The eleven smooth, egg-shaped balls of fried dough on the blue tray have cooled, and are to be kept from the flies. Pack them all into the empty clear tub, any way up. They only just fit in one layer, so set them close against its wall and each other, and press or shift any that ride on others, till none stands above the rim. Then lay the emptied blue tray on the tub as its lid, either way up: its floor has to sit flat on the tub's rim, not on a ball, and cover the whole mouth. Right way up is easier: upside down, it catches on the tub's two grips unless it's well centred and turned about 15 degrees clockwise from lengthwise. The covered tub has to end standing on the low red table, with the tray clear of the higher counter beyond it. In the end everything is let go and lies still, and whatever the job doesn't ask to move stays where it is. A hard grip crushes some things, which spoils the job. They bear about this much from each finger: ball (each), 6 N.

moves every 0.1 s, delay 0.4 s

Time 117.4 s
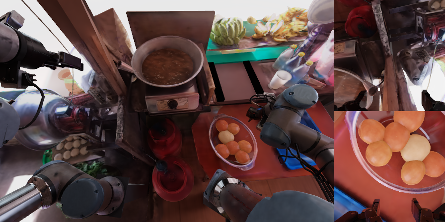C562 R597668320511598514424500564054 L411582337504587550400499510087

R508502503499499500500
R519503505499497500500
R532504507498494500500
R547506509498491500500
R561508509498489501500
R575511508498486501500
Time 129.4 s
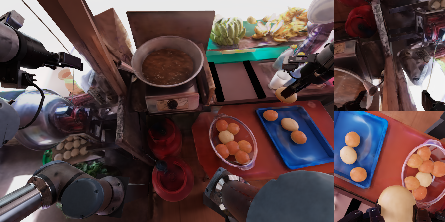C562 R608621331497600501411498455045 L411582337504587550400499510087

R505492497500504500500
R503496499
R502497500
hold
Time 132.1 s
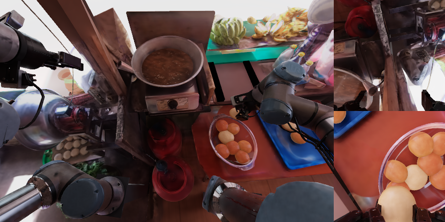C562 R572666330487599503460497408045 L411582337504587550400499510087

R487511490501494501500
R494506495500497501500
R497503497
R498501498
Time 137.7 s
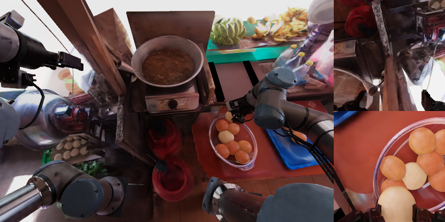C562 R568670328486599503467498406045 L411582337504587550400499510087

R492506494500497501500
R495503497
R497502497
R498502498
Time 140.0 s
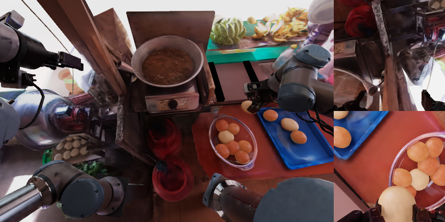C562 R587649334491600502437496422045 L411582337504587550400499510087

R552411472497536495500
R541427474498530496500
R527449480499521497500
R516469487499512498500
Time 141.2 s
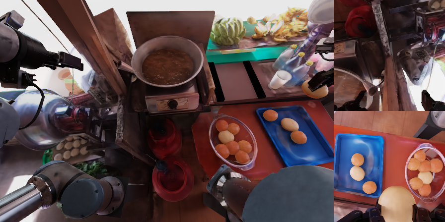C562 R617606325500600500403500475045 L411582337504587550400499510087

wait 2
R497507503500498501500
R489523509500491502500
R476546518501481503500
R458574526502470504500
R438600529503459505500
R446585523503465504500
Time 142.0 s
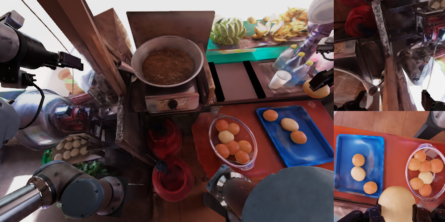C562 R617606325500600500403500475045 L411582337504587550400499510087

R430599517504458505500
R416609508504453506500
R429589503504462505500
R416598493504456506500
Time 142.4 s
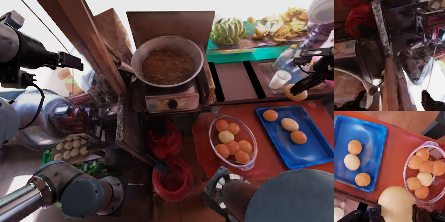C562 R609621331497600501411498455045 L411582337504587550400499510087

R407600480505454506500
R425579481504463505500
R419580471504461505500
R422574464504462505500
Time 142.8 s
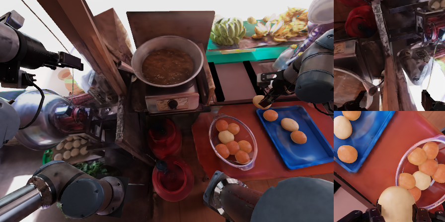C562 R592644334493600503432497427045 L411582337504587550400499510087

R427567460504464505500
R440554464503470504500
R459536473502480503500
R475521483502488502500
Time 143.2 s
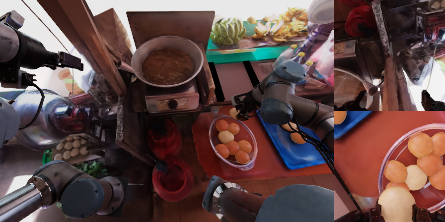C562 R572665329487599503460498408045 L411582337504587550400499510087

R486511490501494501500
R493506495500497501500
R496503497
R497502498
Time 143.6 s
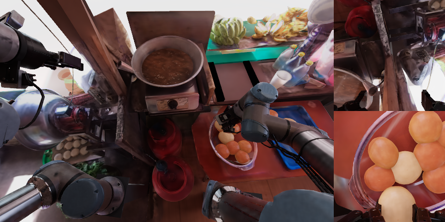C562 R558678321483599502484499401045 L411582337504587550400499510087

R498501499
hold
hold
hold
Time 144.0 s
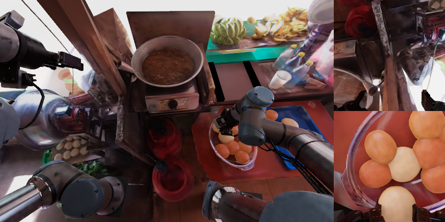C562 R556680320483598502488500401045 L411582337504587550400499510087

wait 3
R501506501
R501512501
R501517501
R501522500
R501524499
R501525499
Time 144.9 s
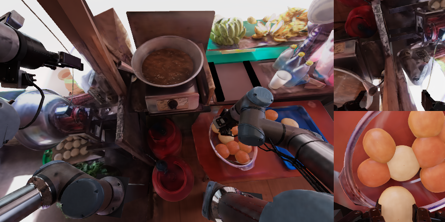C562 R555681319482598501488499401045 L411582337504587550400499510087

R501525499
R501520499
R501520499
R501520500
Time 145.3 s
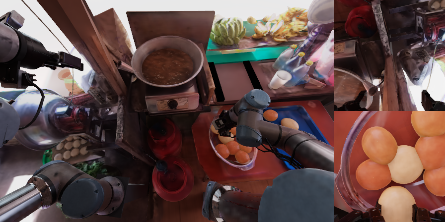C562 R555685319482598501488499401045 L411582337504587550400499510087

R501522500
R501523500
R501524499
R501521499
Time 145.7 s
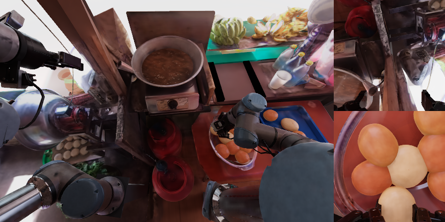C562 R555691319482598501488499401045 L411582337504587550400499510087

R501515499501500499505
R501510499501500499505
R501505499500500499505
R500503499500500500505
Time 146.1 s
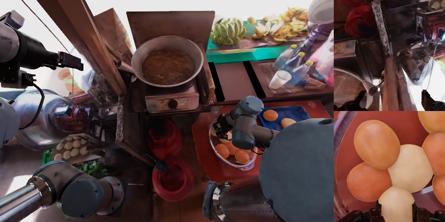C562 R555696320482598501488499401045 L411582337504587550400499510087

hold
hold
hold
hold
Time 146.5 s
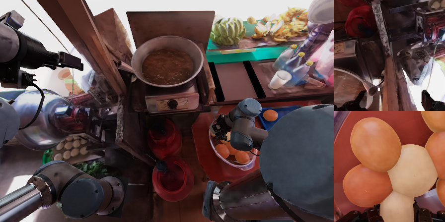C562 R555699319483598502488500401049 L411582337504587550400499510087

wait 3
R501488500
R501477500
R501459500
R501446502
R513434505501492496513
R525425508501485493513
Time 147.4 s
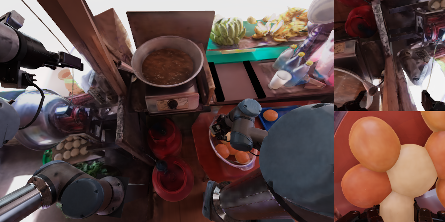C562 R555699319482598502488500401050 L411582337504587550400499510087

R543427513501478490513
R557430517501474489513
R548448514501479491500
R535465510500485494500
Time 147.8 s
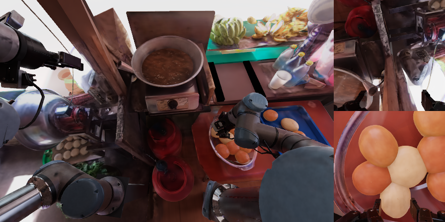C562 R556687319483599502490500400050 L411582337504587550400499510087

R521480506500491496500
R511489503500496498500
R506494502
R503497501
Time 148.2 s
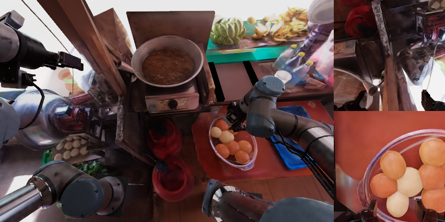C562 R567672323491600500509501400063 L411582337504587550400499510087

R502498501
hold
hold
hold
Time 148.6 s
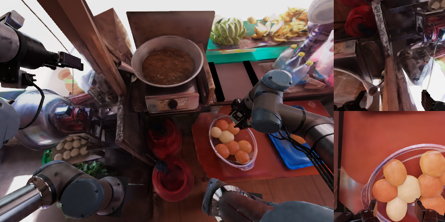C562 R571668324493600500514501401063 L411582337504587550400499510087

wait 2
R507502506500499500500
R530507521501497499500
R566515540501495498500
R607526556501492497500
R595524548501494497500
R622536550501492496500
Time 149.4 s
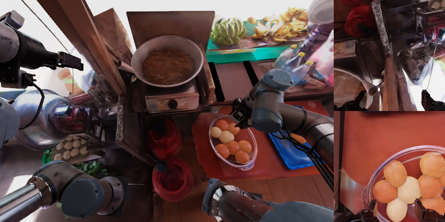C562 R572668324493600500514501401063 L411582337504587550400499510087

R593529535500494497500
R617541533500493497500
R631551527500492497500
R608544519500493497500
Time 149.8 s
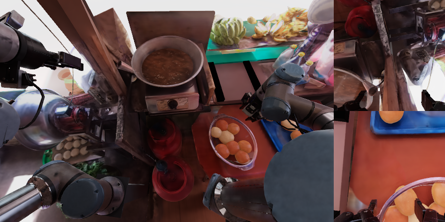C562 R591672336495600500519501402063 L411582337504587550400499510087

R607547512500493497500
R585540506499495498500
R560529503499496499500
R538519501
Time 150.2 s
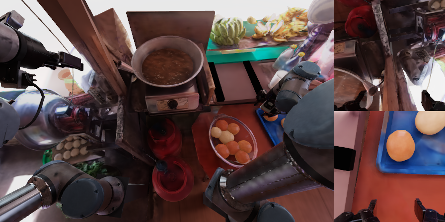C562 R618681345498600500525501403063 L411582337504587550400499510087

R521511500
R510505500
R505503500
R502501500
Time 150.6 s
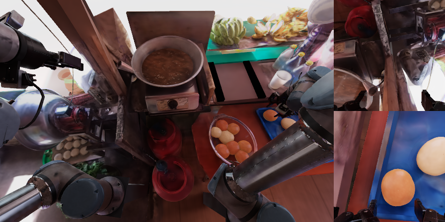C562 R639691347500600500529500404063 L411582337504587550400499510087

hold
hold
hold
hold
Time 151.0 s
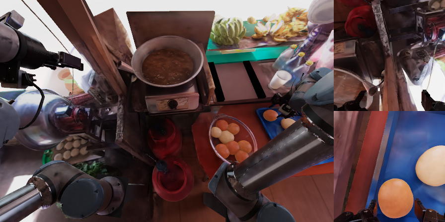C562 R643693347499600500530500405063 L411582337504587550400499510087

hold
hold
hold
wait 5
R501507499
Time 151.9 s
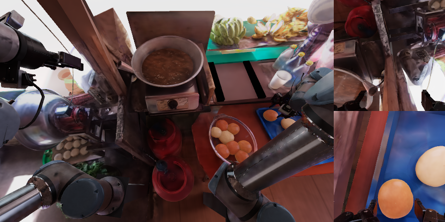C562 R643692347500600500530500405063 L411582337504587550400499510087

R501512499500498500500
R501518498500497500500
R501517498500497500500
R501519499
R501520499
R501520499
R501517499
R501513499
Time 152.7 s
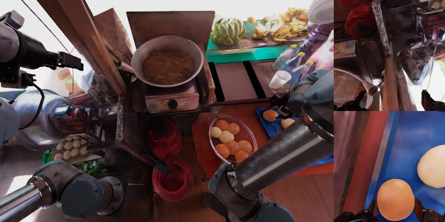C562 R643696347500600500532500405063 L411582337504587550400499510087

R501509499500500500491
R501505500500500500491
R501503500500500500491
R501502500
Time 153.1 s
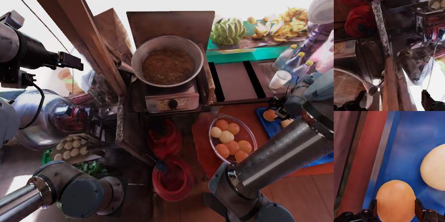C562 R643700347500600500533500406063 L411582337504587550400499510087

R501501500
hold
hold
hold
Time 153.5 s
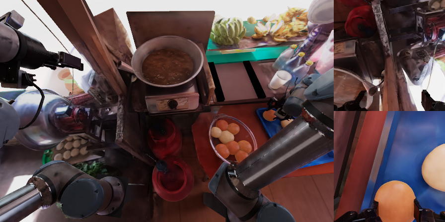C562 R643701347500600500533500406055 L411582337504587550400499510087

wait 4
R502500496
R503500492
R503500492
R502500493
R500500496500500500507
R500500498500500500507
R499500499500500500507
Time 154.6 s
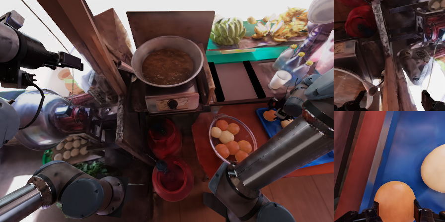C562 R643702346500600500533500406054 L411582337504587550400499510087

R499500500500500500507
hold
hold
hold
